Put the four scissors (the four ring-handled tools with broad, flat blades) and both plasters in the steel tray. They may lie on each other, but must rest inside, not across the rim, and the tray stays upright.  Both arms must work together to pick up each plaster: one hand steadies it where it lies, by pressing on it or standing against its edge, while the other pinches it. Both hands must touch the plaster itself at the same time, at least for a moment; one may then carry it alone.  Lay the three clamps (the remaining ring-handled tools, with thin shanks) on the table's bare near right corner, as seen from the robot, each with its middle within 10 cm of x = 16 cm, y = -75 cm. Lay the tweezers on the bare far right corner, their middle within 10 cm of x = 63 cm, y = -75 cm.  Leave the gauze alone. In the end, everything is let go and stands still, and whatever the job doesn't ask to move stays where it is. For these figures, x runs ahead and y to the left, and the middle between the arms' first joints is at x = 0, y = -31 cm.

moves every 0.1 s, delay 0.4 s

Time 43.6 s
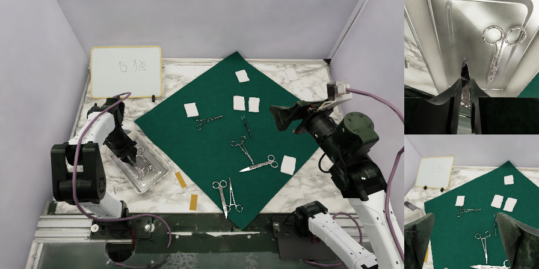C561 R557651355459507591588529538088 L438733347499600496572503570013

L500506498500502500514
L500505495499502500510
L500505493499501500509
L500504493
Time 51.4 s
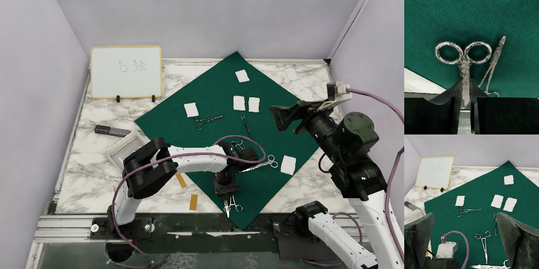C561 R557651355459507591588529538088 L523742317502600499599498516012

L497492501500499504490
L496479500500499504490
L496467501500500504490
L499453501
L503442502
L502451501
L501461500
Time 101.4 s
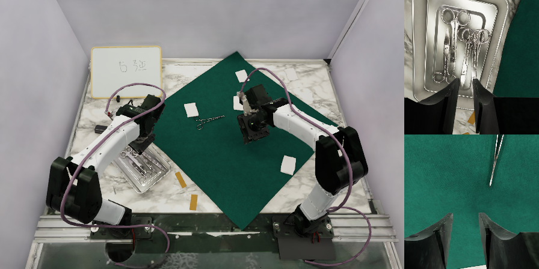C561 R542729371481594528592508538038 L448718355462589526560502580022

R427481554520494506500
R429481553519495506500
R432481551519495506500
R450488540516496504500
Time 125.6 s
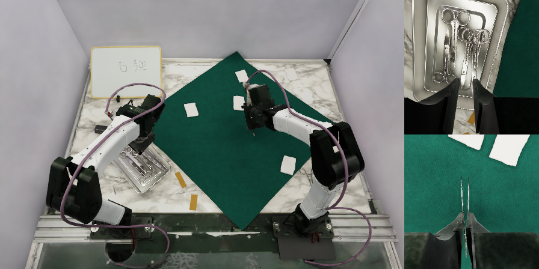C561 R547732390485581557597500526007 L448718355462589526560502580022

R501506500
R501506500
R501506500
R501506500
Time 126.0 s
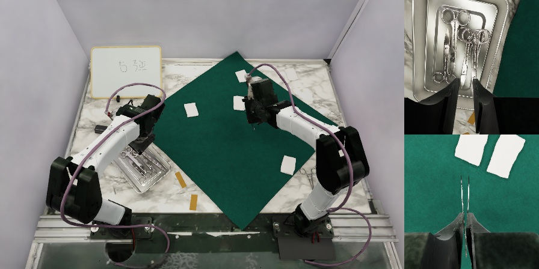C561 R546723393483576562597501526007 L448718355462589526560502580022

R501506499
R500506499
R500506499
R500506499
R500505499
R500503499
R500502499
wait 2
R510501506500502500494
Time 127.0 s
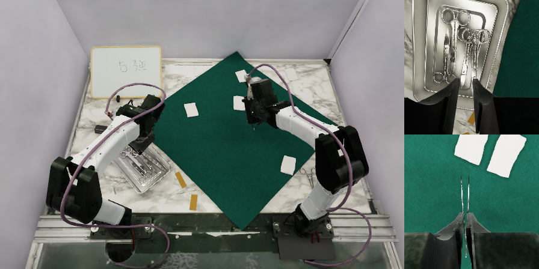C561 R546724393483577562597500526007 L448718355462589526560502580022

R519501512500504500494
R536501524500507500494
R549499534501510499494
R557494543502511499494
R558489547503511500494
R557488546503511500494
R557490544502511500494
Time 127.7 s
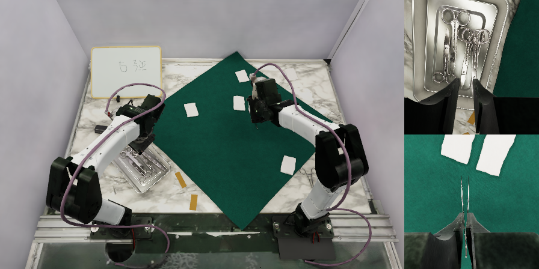C561 R553726395487578561598501520007 L448718355462589526560502580022

R557493541500510499494
R558495539499510499494
R559495538499510499494
R560495537499511500494
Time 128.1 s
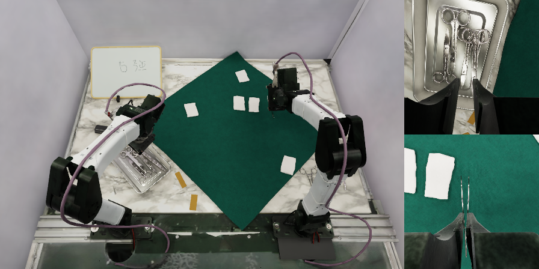C561 R570726408495577564600501506007 L448718355462589526560502580022

R560496537498511500494
R559496537498511500494
R556499534498511500494
R553503530497512500494
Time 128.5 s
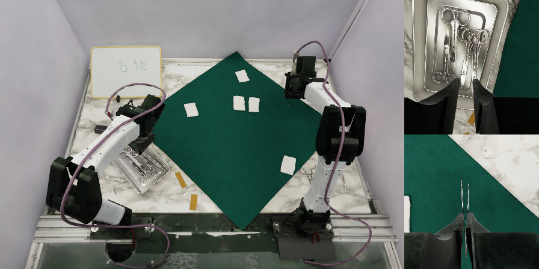C561 R592726424506576565600501490007 L448718355462589526560502580022

R538515518496509500494
R525526509496506501494
R511532497495504501494
R505530497497503500494
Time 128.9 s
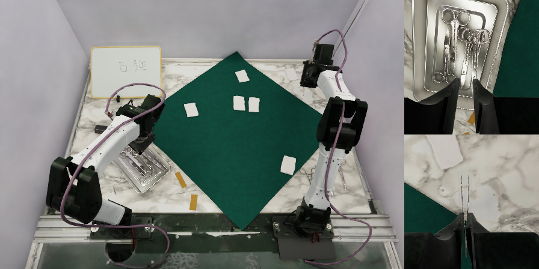C561 R612725438514575565597501478007 L448718355462589526560502580022

R502523499
R502519501
R503511503
R503505504
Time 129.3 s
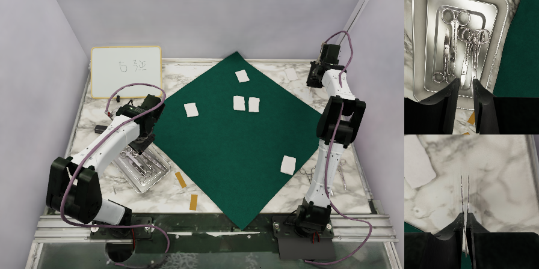C561 R621733442517577561596501472007 L448718355462589526560502580022

R503500504502502499514
R503499503502502499510
R503500502501502499508
R503500501
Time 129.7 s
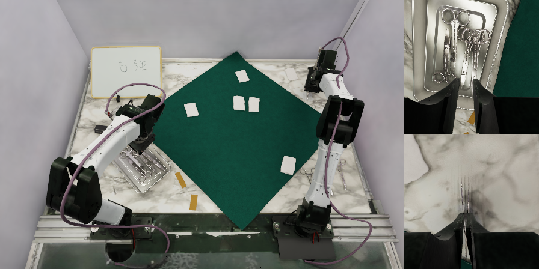C561 R621739441517578560596501472007 L448718355462589526560502580022

R502501500
R502501500
hold
hold
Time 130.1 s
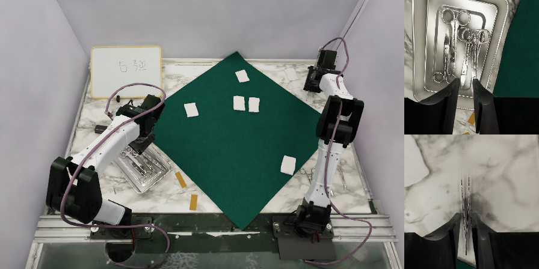C561 R621739442517577561596501472016 L448718355462589526560502580022

hold
hold
hold
hold
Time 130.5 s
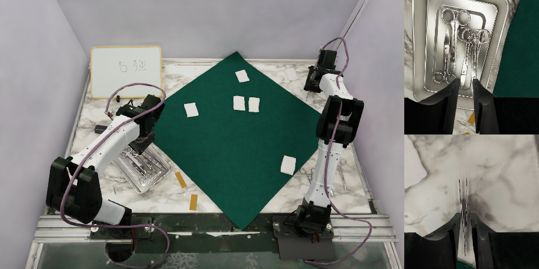C561 R621739442518577561596500471016 L448718355462589526560502580022

R499478500 L506502496494515502500
R499456500 L513504492488531504500
R489451493500497502500 L519505488483545506500
R478452486500495504500 L524507485479553506500
R456469466497490507500 L524507484478556507500
R437474454496486511500 L524506485479557506500
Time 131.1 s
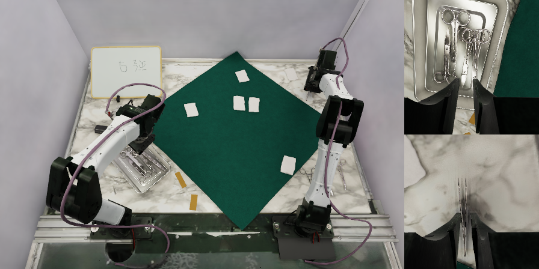C561 R622740441519577561596500470016 L448718355462589526561502579022

R424473450497483513500 L524504486480558506500
R421468457500482514500 L525504487481559505500
R422469460502483514500 L525504487482560505504
R424474460501484514500 L525504488483560505500
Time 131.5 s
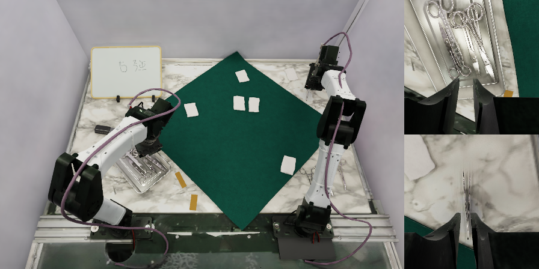C561 R617734436515580558596501473016 L454720349468591526590521538022

R425478458499484515495 L525504488484560504511
R425479457498484515495 L526505488484560504508
R425479455497484515495 L526506488484560504506
R425480452496485514500 L526507488485560504500
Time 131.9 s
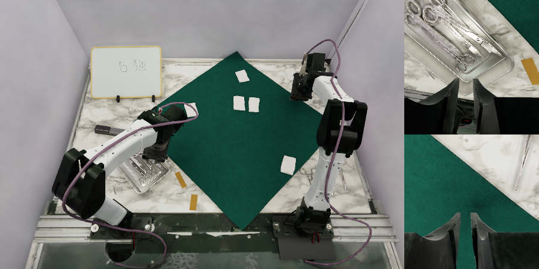C561 R598732422500585553598509485016 L459721345475594524595529489022

R425481450495485514500 L526507487485560503500
R426482448493485514500 L526507487486561503500
R427484446491485513500 L525508486486561503500
R428486444489486513500 L525509485486561503500
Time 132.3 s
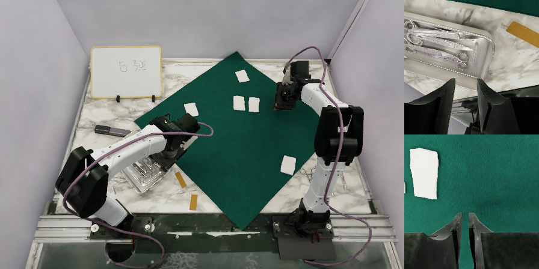C561 R574731408481586547598521500011 L466722340483596521566527430033

R429487441487486512490 L524510484486561502500
R430488439486487511490 L524512482486561502500
R431487439485487510500 L525513480487561502500
R432487438485487509500 L527514478487561501500
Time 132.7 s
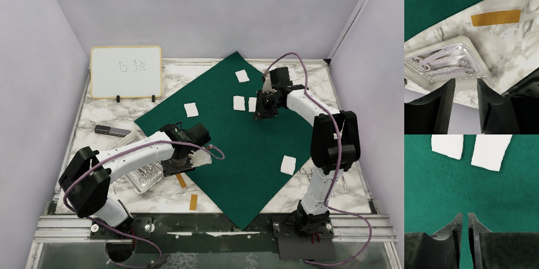C561 R552730395467586538594530513010 L472723336489598518516519403033

R433487438484488509500 L526514479487562500500
R434488440483488508500 L524515481487562500500
R434489442482488507500 L518519485489550500500
R433491445482488506500 L513521487491538499500
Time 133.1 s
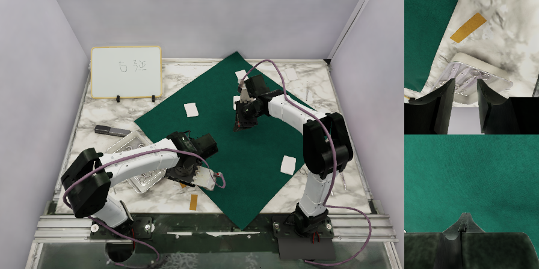C561 R530730380457587523589539523000 L478724332494599512461509408033

R434493443481488504500 L509525490493524499500
R435494441480489503500 L507526491494515498500
R438493443481489502500 L507520492495509498500
R441493444481490501500 L507514493496505498500
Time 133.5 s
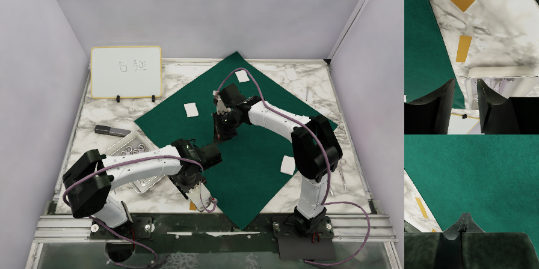C561 R509728364450586507584546529000 L483726329497600506420501440033

R459499456483492500500 L507509493496504498500
R475506466485495499500 L505508493496503498500
R493510479488497499500 L504508492496503499500
R501510487491499499500 L503507492495502499500
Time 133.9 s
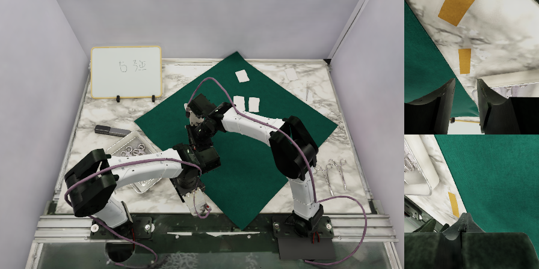C561 R487730350448585490579552534000 L484731329497600504413500451033

R502502491494499501500 L502507492496502499500
R501497492495499502500 L501505494497501500500
R501496492495498502500 L500502497
R502495492495498502500
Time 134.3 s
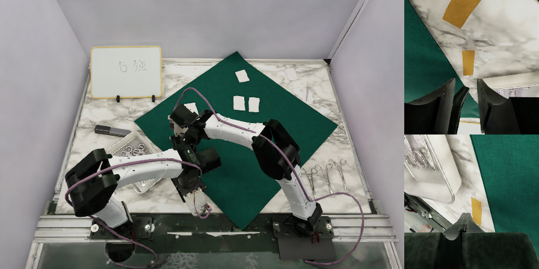C561 R477734342450584480578554533000 L485732329499600504412501452033

R502495492495498502500
R502495492495498501500
R502496493496499501500
R503497495497499500500
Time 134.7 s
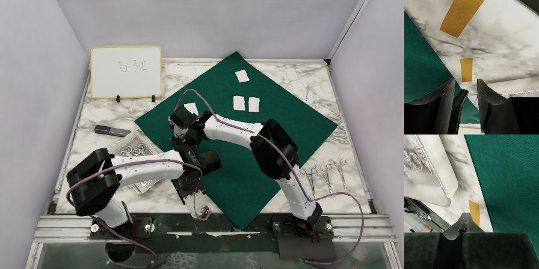C561 R477735341450584479578554532000 L486734327499600501411499454033

R503498496
R503498498
R503498499
R503499500
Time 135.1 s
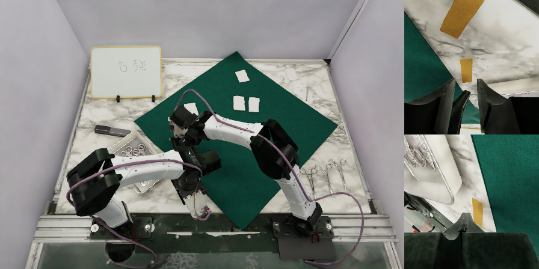C561 R477734340449583477577556532000 L486734327499600500411499454033

R502498500
R501498501
R500498501
R499498501
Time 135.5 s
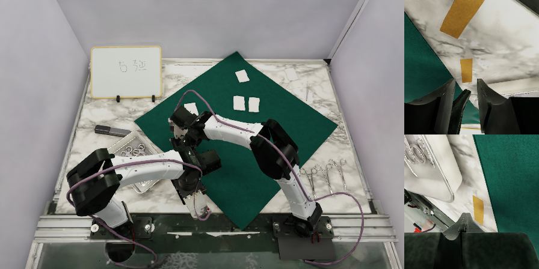C561 R477734339449582475577556531000 L486734327499600500411499454033

R499498501
R499498501
R499498501
R499498501
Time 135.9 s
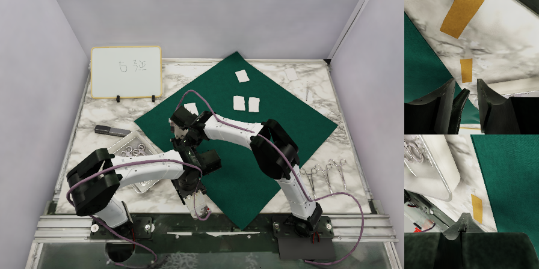C561 R478735339450583474577556530000 L486734327499600500411499454033

R499498501
R500499500501500501507 L500503501
R501499498 L500507500
R499501498 L500510500
R497502500 L500512500
R494501502 L500514500
R495503503502500502500 L498516499
R495505503 L497518499
R496507503 L496519498
R496509502 L497519499
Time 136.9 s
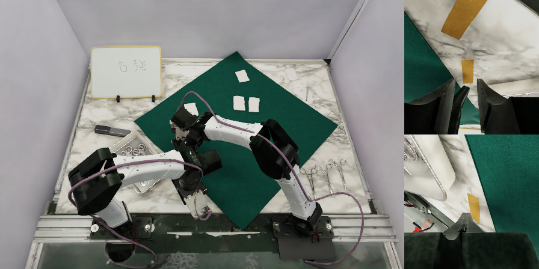C561 R479736338451583473578555530000 L486735327499600500411499454033

R497511502 L496519499
R497513501 L497518499
R498514501 L497517499
R498515501 L497514498
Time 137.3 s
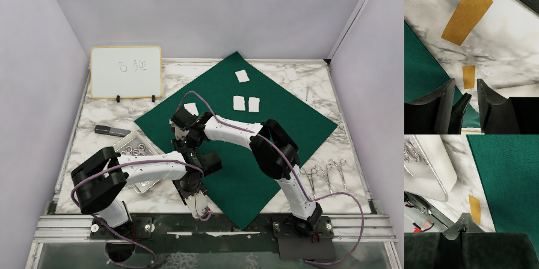C561 R478736339450583474577556530000 L487737327499600500411499454033

R499517501 L496511498
R500518501 L496508498
R500518502 L495507498
R500518501 L495507498
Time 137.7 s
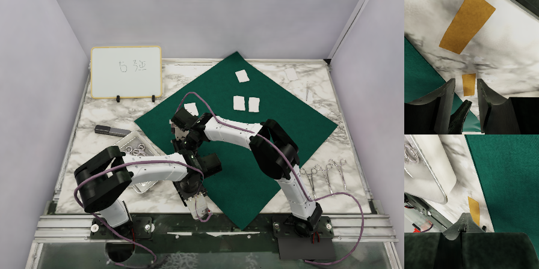C561 R478737339450583475577556530000 L487741327499600500411499454033

R500517501 L495507498
R501518501 L496506498
R502517501 L497504499
R501516502 L496504498
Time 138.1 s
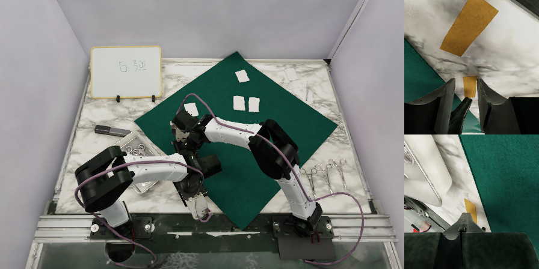C561 R479738339450583475577556531000 L487742327499600501411500454033

R500514502 L495504498
R499512503 L495504498499500501495
R499512502 L495504498499500501495
R500512502 L495504498499500501494
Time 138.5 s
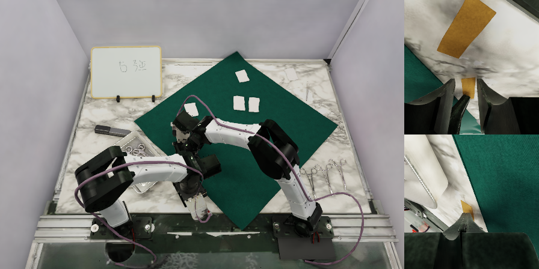C561 R479740338450583475577556531000 L486742327499600501411500454033

R500512502 L496504497499501501494
R501511501 L496504497499501501495
R501509500 L496504496499501501494
R501509500 L496504496499500501494
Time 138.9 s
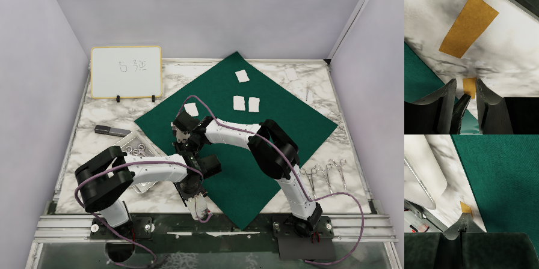C561 R479740339449582475576557531000 L487742327500600501411500454029

R501509500 L496504497499500501494
R502508500 L497504497499500501494
R502508501 L497504498499500501494
R502508502 L498504497499500501494
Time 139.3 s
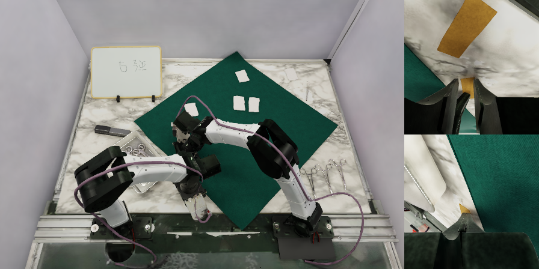C561 R479741339448582474576558530000 L486742327500600501411500454022

R502508502 L498504498499500501494
R502508502 L498504498499500501495
R502508502 L498504498499500501495
R502508501 L498504498499500501507
